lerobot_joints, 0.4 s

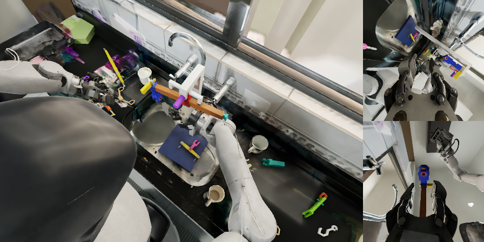R joints -6 -69 -3 -69 157 45 21, 450 138 255, -10 99 8, -99 -10 0, 45. L joints -106 -32 137 -114 -104 -5 -41, 351 360 187, 52 -63 -58, 65 -14 74, 29. Camera 149 -174 931, 35 28 -89, 62 -78 0
{"right_j1.pos": -6.0, "right_j2.pos": -68.6, "right_j3.pos": -3.5, "right_j4.pos": -69.2, "right_j5.pos": 157.4, "right_j6.pos": 44.9, "right_j7.pos": 20.9, "right_grip.pos": 37, "left_j1.pos": -105.7, "left_j2.pos": -31.7, "left_j3.pos": 137.0, "left_j4.pos": -113.7, "left_j5.pos": -103.6, "left_j6.pos": -5.0, "left_j7.pos": -40.9, "left_grip.pos": 24}

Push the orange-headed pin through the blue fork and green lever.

{"right_j1.pos": -6.0, "right_j2.pos": -68.6, "right_j3.pos": -3.5, "right_j4.pos": -69.2, "right_j5.pos": 157.4, "right_j6.pos": 44.9, "right_j7.pos": 20.9, "right_grip.pos": 37, "left_j1.pos": -97.8, "left_j2.pos": -31.9, "left_j3.pos": 129.8, "left_j4.pos": -108.8, "left_j5.pos": -103.1, "left_j6.pos": 6.3, "left_j7.pos": -39.5, "left_grip.pos": 24}
